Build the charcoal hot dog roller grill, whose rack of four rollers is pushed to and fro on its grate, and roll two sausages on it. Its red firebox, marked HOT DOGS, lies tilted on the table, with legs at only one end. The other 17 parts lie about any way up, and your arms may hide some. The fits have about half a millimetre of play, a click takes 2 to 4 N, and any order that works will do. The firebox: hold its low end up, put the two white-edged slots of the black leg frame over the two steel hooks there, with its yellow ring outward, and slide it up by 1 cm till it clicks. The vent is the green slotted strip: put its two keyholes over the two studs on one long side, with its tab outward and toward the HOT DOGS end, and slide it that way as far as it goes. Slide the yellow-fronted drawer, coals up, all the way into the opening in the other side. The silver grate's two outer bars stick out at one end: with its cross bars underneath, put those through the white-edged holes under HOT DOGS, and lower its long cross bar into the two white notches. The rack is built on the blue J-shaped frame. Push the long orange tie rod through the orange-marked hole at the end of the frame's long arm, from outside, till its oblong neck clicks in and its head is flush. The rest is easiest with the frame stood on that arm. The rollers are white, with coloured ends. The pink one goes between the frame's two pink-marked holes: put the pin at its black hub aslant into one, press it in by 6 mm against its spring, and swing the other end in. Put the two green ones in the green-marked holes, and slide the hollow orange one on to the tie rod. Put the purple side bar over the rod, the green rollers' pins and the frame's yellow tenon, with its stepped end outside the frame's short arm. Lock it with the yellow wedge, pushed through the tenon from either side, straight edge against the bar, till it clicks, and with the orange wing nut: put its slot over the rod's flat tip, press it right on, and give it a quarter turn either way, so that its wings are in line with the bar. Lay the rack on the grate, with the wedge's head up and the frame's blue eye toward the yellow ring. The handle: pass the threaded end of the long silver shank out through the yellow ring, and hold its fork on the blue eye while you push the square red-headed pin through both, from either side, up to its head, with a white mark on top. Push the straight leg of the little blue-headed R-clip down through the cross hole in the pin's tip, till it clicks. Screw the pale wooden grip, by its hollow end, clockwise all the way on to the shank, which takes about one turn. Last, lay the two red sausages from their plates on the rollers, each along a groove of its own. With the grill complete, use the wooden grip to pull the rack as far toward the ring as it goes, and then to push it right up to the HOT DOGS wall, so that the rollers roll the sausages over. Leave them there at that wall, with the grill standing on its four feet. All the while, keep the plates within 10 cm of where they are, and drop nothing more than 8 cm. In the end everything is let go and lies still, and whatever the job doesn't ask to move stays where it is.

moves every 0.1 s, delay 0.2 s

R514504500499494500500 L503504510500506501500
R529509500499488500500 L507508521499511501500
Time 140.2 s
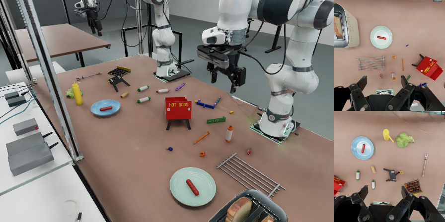C534 R383592621506599508433498574084e473536688 L552593424505599512439493579084e643535487

R537511500498484500500 L509510527499514501500
R547511501498481501500 L512511534498517502500
R553510504497480501500 L515511537498519503500
R551508505496481501500 L517510534497518503500
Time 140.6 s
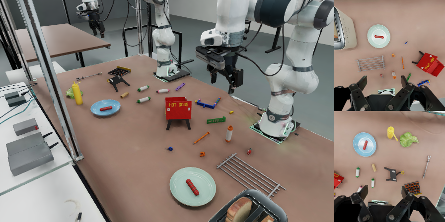C534 R387595620507599509426498567084e475535689 L552595428506599513446493584084e644535489

R552509506496481501500 L519511534497518503500
R553511505495480501500 L519512534497519503500
R549511504495482501500 L518511532497518503500
R550512504495481501500 L518512532496518503500
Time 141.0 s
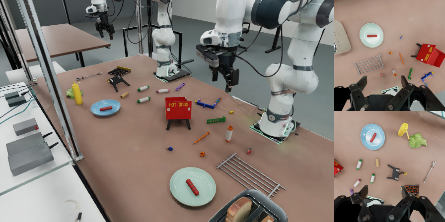C534 R400599620505599510415499552084e485533694 L555598437506599512461492592084e650534494

R552512504495480501500 L518512533496519503500
R548511504495481501500 L517512531496518503500
R550511504495481501500 L518512532496518503500
R551511504495480500500 L518512532496519503500
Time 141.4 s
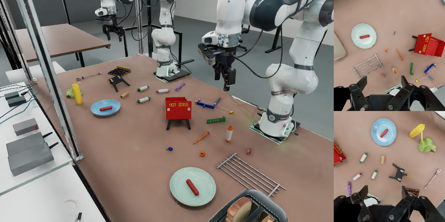C534 R413603620503600509406500535084e494532700 L558602447506599510478492597084e657533499

R548510504495481500500 L518511529496518503500
R549511503495481500500 L518511530496518503500
R549511503495480501500 L518512531496519504500
R546511503495482501500 L517511529496518504500
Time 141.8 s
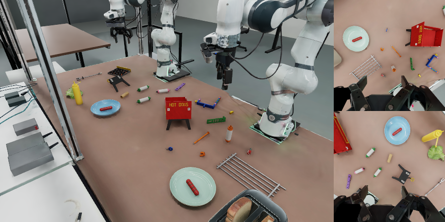C534 R426606620502600508401501517084e502532707 L561605456506599508496492600084e663533504

R548511503494481501500 L517511530496519504500
R549511503494480500500 L517511532497519504500
R546510503494481500500 L516510529497518504500
R547510504494481501500 L516511532497519504500
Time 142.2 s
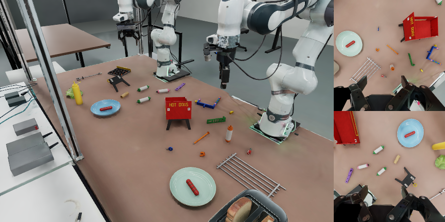C534 R439610620501600507400501498084e508533713 L564609465506600506513494599084e670534507

R548511503494480501500 L516512534497520504500
R542509503495483501500 L515511530497517504500
R538508503495485500500 L515510530498517504500
R532506503495487500500 L514509528498516505500
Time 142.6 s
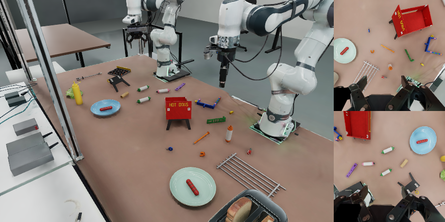C534 R451614620501600505402502479084e512535719 L567612474505600503531495595084e677535510

R528505502495488500500 L513508526499515505500
R520503502495492500500 L510505519499511504500
R517501502495493500500 L509504517500509504500
R514500502496494500500 L507503515500508504500
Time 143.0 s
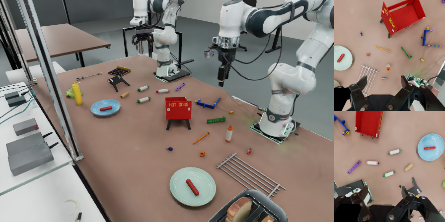C534 R460617620500600504406501467084e514537724 L570615482504600501545497589084e682537511

R514500502496495500500 L506503515500508504500
R513500501496495500500 L506503514500507504500
R513499501496496500500 L506502514500506504500
R512499501496496500500 L506502514500506504500
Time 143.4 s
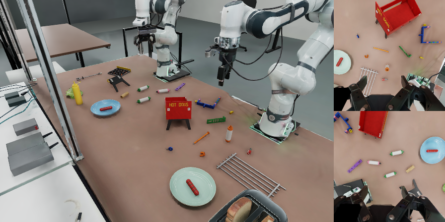C534 R463618620500600504407501463084e515538726 L571617485504600500551498586084e685538511

R511499501495496500500 L506501513500506504500
R509498501495497500500 L505501512500506503500
R508498502496498499500 L505501511501505503500
R507497502496499499500 L504500508501504503500
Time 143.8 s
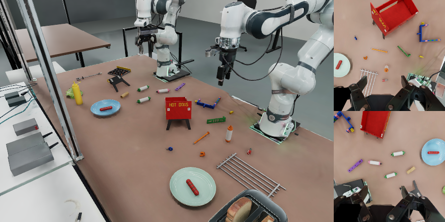C534 R464619620499600504408501460084e515538727 L572618488503600500555499583084e687538511

R506497501496499499500 L503499507501502503500
R506497502496499500500 L503499505501502503500
R506497502496498500500 L503498505500502504500
R506497502496498500500 L503498505500502504500
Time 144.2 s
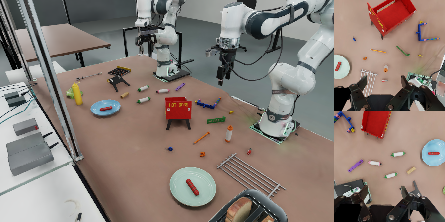C534 R465619620500600503408501460084e515538727 L572618489503600500557498582084e687539511

R506497502496499500500 L503498505500501503500
R506497501496499500500 L503498505501501503500
R506497501496499500500 L503499505501501503500
R505497501496499500500 L503499505501501503500
R506497501496499500500 L503499505501501503500
R506497501496499500500 L503498505500501503500
R506497501496499500500 L503498505500501503500
R506497501496499500500 L503498504500501503500
R506497501496499500500 L503499504
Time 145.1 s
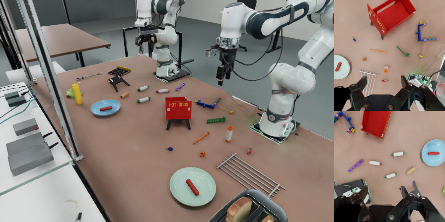C534 R465619620500600503409501460084e515538727 L572618489502600500557499582084e688539511

R505497502497499500500 L502499503
R503498503 L502499503
R502499502 L502499503
L502499503
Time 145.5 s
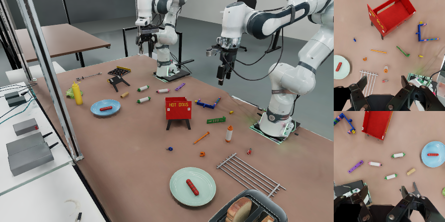C534 R466618620500600501409500459084e516539729 L573618489502600500557499582084e689539512

L502499503
L502499503
L501499502
hold
